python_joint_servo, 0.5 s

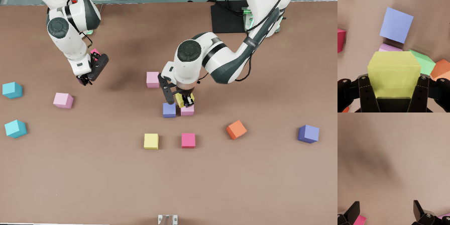R joints -15 -9 45 -154 13 146 -44, 351 -339 110, -3 0 -100, 89 -46 -3, 88. L joints -23 29 -24 -101 15 128 17, 479 77 140, 0 -1 -100, -94 -34 1, 56. Camera 855 42 1027, -33 -3 -94, -1 100 -3
right.servo_j([-0.270, -0.155, 0.778, -2.695, 0.228, 2.549, -0.772])
right.gripper.move(0.088)
left.servo_j([-0.397, 0.515, -0.420, -1.771, 0.259, 2.237, 0.297])
left.gripper.move(0.056)

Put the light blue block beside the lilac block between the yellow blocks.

right.servo_j([-0.458, -0.265, 0.517, -2.824, 0.257, 2.581, -0.864])
left.servo_j([-0.601, 0.873, -0.422, -1.210, 0.366, 2.009, 0.486])
left.gripper.move(0.015)
